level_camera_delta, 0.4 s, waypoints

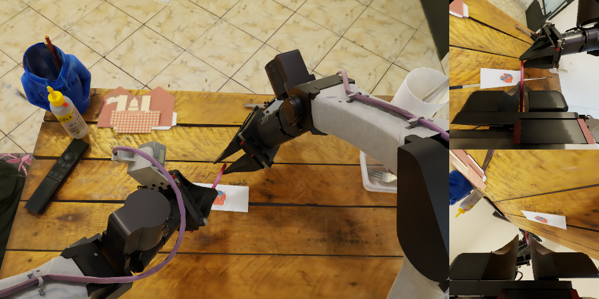R 9 615 299, -64 76 0, 65 55 -53, 24. L -20 607 236, 47 37 80, 74 -66 -13, 6. Camera 698, 1 88 47, 100 -1 0

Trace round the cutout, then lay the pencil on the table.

R510495503503496499501 L496494497501498499494
